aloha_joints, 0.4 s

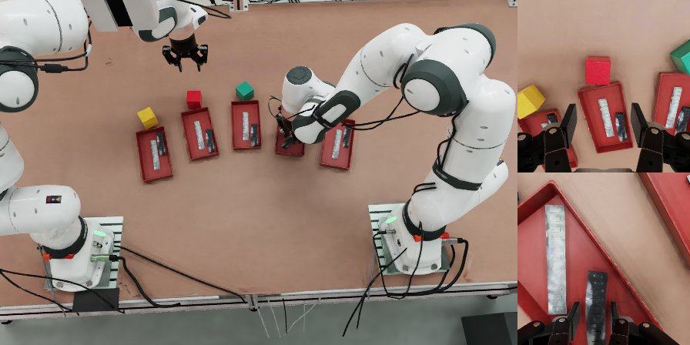R joints 29 21 15 -137 -14 156 103, 343 -170 14, -1 -1 -100, -73 -68 2, 37. L joints 4 25 -43 -105 20 122 -46, 521 164 200, 1 1 -100, -2 -100 -1, 58. Camera -308 -25 1214, 40 -2 -92, -5 -100 0
[0.076, 0.441, -0.750, -1.826, 0.355, 2.127, -0.809, 0.66, 0.513, 0.363, 0.253, -2.396, -0.246, 2.716, 1.792, 0.42]

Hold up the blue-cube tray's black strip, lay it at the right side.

[0.076, 0.441, -0.750, -1.826, 0.355, 2.127, -0.810, 0.66, 0.504, 0.360, 0.262, -2.394, -0.232, 2.708, 1.778, 0.00]
